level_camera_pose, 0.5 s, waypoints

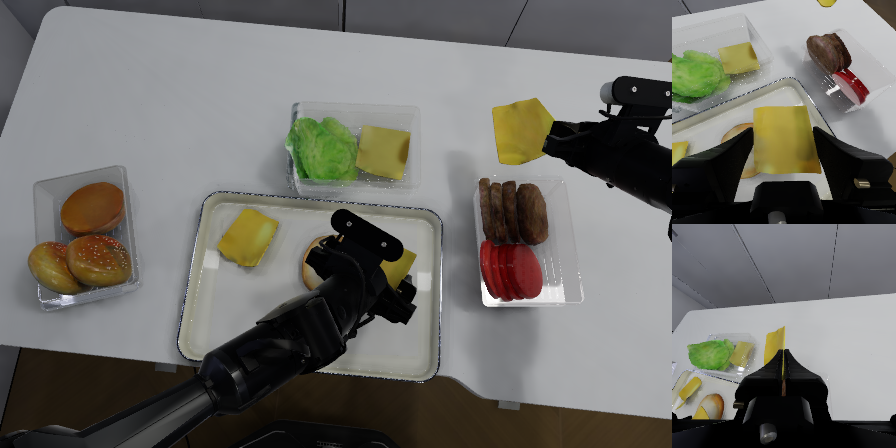R 293 574 325, -26 66 70, 95 29 8, 1. L 62 665 169, 38 79 48, 83 -7 -55, 77. Camera 759, 1 95 33, 100 -1 0
R573644331474566570595529508001 L516666292538579548583493445077

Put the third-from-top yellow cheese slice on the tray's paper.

R573643331475566571596528508000 L515676279539579547583492445074
